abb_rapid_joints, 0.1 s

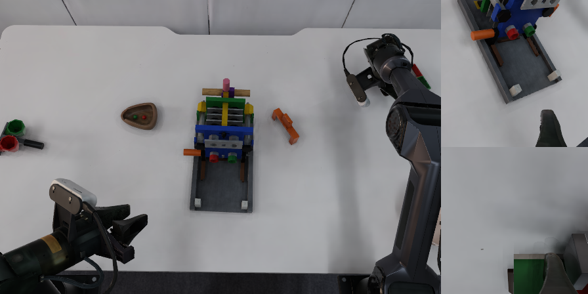R joints -5 144 -112 -37 52 -93, 521 -460 26, 16 -47 -87, 95 32 0, 32. L joints -44 27 -16 -11 29 -18, 128 154 235, 51 -63 -59, -46 -78 43, 40. Camera -1 1 858, 38 0 -92, -1 -100 0
T_ROB_R: MoveAbsJ [-5.5,143.8,-112.3,-37.0,52.3,-93.2], vmax, fine, tool0;
T_ROB_R: g_MoveTo 32.1;
T_ROB_L: MoveAbsJ [-44.4,27.2,-15.9,-11.1,29.4,-17.6], vmax, fine, tool0;
T_ROB_L: g_MoveTo 40.2;

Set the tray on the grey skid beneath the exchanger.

T_ROB_R: g_MoveTo 32.4;
T_ROB_L: g_MoveTo 40.5;
